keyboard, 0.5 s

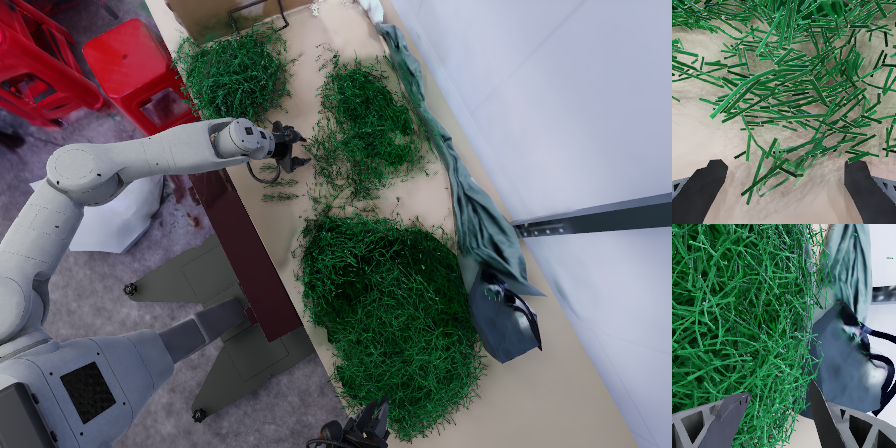R 92 767 -323, 54 66 53, 57 -75 35, 36. L -93 1003 308, 58 80 17, 27 0 -96, 64. Camera 1029, 0 100 8, 100 0 0

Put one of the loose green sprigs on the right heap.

L> d6 f9 w2
